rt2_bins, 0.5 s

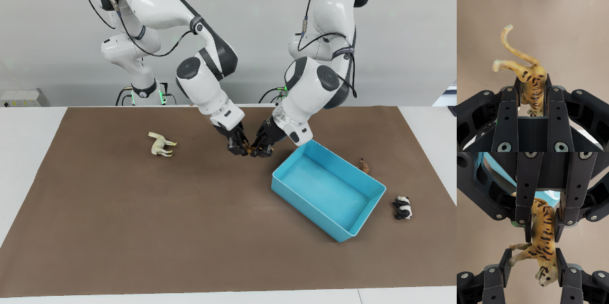R 528 48 188, 6 48 -88, 99 -11 1, 51. L 543 79 188, -5 -42 -91, 99 -13 1, 28. Camera 1054 -41 883, -59 4 -81, 3 100 2

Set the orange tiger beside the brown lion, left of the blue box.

0 128 128 128 128 128 128 0 128 129 128 128 128 128 255
